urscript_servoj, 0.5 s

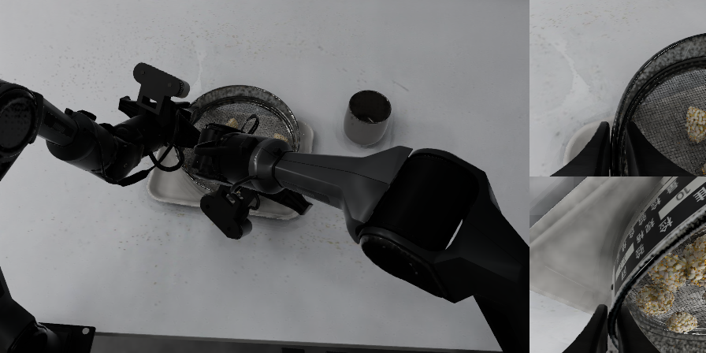R joints 60 126 -90 -28 63 -63, 296 2 49, 42 -32 -85, 66 75 5, 6. L joints -16 111 -36 7 -37 -9, 405 165 56, 78 -30 -55, -39 -92 -5, 10. Camera -97 -5 726, 50 4 -87, 9 -100 0
servoj([1.0516, 2.1966, -1.5643, -0.4952, 1.0940, -1.0981]) # right
rq_move(242) # right
servoj([-0.2867, 1.9455, -0.6264, 0.1292, -0.6427, -0.1603]) # left
rq_move(230) # left

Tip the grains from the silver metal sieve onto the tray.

servoj([1.0116, 2.0973, -1.5271, -0.3571, 1.0007, -1.0282]) # right
rq_move(255) # right
servoj([-0.3062, 1.7671, -0.7999, 0.1736, -0.1885, -0.0003]) # left
rq_move(255) # left
